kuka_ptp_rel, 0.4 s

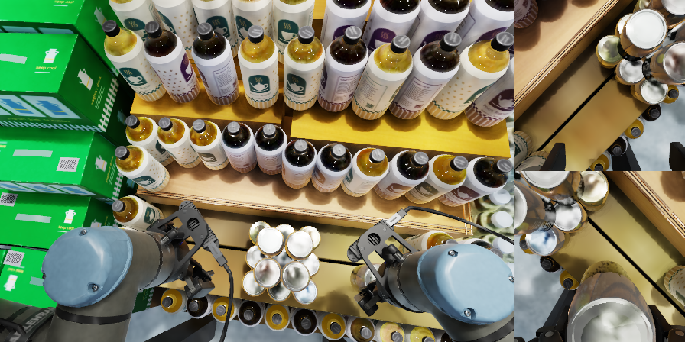R joints -49 -79 -147 -45 91 -5, 302 -218 311, 0 0 -100, 71 -70 0, 64. L joints -92 -73 -146 -46 86 42, 300 138 351, 10 -10 -99, -70 -71 0, 87. Camera 288 -30 950, 31 12 -94, 14 -99 -8

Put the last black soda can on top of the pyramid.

R: PTP_REL {A1 10.38, A2 -2.83, A3 12.39, A4 -9.40, A5 0.28, A6 10.37}
R: GRIP(23.3)
L: PTP_REL {A1 12.39, A2 5.03, A3 6.86, A4 -15.89, A5 4.28, A6 12.57}
L: GRIP(87.6)
